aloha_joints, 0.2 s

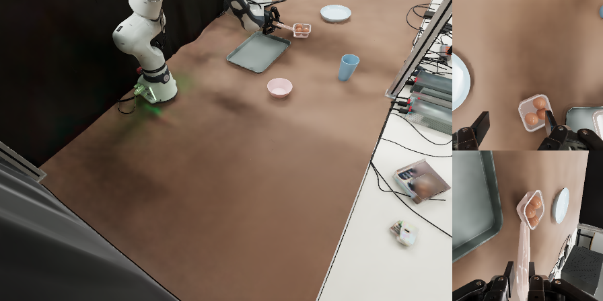R joints 5 33 53 -121 -157 157 30, 348 66 161, 45 72 -53, 9 56 83, 20. L joints -9 -9 -1 -135 -18 130 1, 487 401 255, 5 -26 -96, 2 -96 26, 71. Camera 853 -1124 863, -36 44 -82, 83 55 -8
[-0.157, -0.157, -0.012, -2.364, -0.320, 2.275, 0.012, 0.81, 0.090, 0.574, 0.917, -2.113, -2.747, 2.742, 0.529, 0.23]

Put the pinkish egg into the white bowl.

[-0.192, -0.188, -0.013, -2.507, -0.467, 2.432, 0.107, 0.73, -0.090, 0.433, 1.027, -2.284, -2.779, 2.724, 0.606, 0.00]
